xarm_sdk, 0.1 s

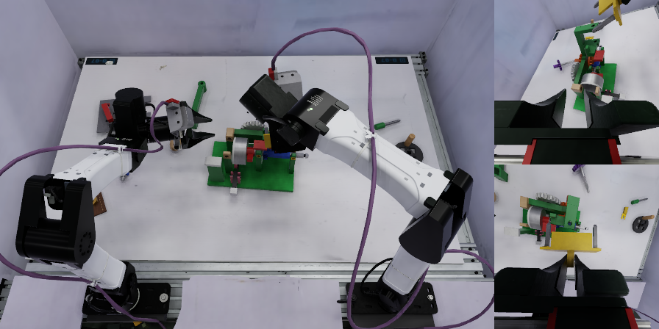R 294 -69 247, 60 -5 -80, 6 -99 11, 12. L 371 114 193, 27 -95 -17, -92 -20 -32, 34. Camera -155 3 955, 48 2 -88, 0 -100 -2
right.set_servo_cartesian([293.6, -68.8, 246.6, 172.1, -36.5, 8.3])
right.set_gripper_position(123)
left.set_servo_cartesian([371.0, 113.7, 192.8, -118.2, -68.5, -137.8])
left.set_gripper_position(350)

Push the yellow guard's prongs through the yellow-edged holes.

right.set_servo_cartesian([265.5, -47.9, 250.0, 173.9, -47.5, 0.9])
right.set_gripper_position(0)
left.set_servo_cartesian([371.1, 113.5, 192.9, -118.2, -68.5, -137.9])
left.set_gripper_position(355)
